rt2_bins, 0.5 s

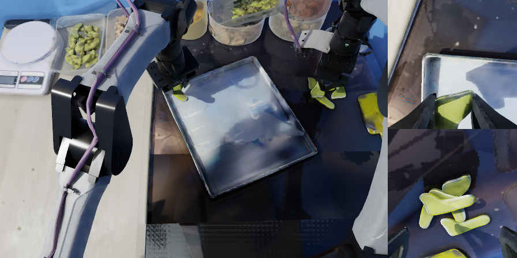R 422 -354 53, 3 -1 -100, 85 -53 3, 81. L 459 -2 36, 7 -4 -100, 35 -94 6, 30. Camera -3 -3 688, 47 -3 -88, -15 -99 -5

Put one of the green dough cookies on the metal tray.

0 128 128 128 128 129 128 26 129 128 129 128 128 127 198
